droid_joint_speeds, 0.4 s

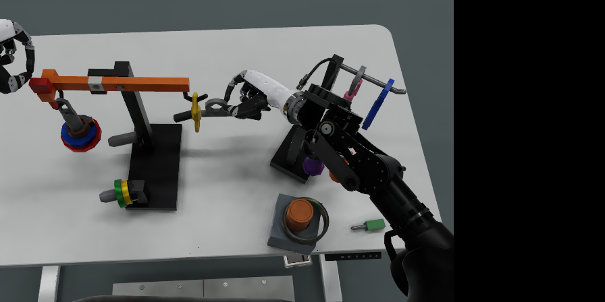R joints 50 -22 43 65 -72 21 -18, 535 -73 171, 6 97 -25, 100 -7 -4, 8, tips -67 119 184, -75 155 202, -73 119 151, -92 124 140, -112 128 130. L joints -91 56 -12 -79 58 -36 15, 492 221 358, -7 -60 -80, 98 -18 5, 0, tips 50 124 183, 52 161 192, 53 127 144, 74 131 135, 95 135 126. Camera 82 -48 894, 44 -3 -90, -7 -100 0

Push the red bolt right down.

[0.01, 0.13, 0.01, 0.09, 0.02, -0.10, -0.16, 1.00, 0.000, 0.000, 0.000, 0.000, 0.000, 0.000, 0.000, 0.000, 0.000, 0.000, 0.000, 0.000, 0.000, 0.000, 0.000, -0.02, 0.21, -0.01, 0.00, 0.08, -0.13, -0.20, 1.00, 0.000, 0.000, 0.000, 0.000, 0.000, 0.000, 0.000, 0.000, 0.000, 0.000, 0.000, 0.000, 0.000, 0.000, 0.000]
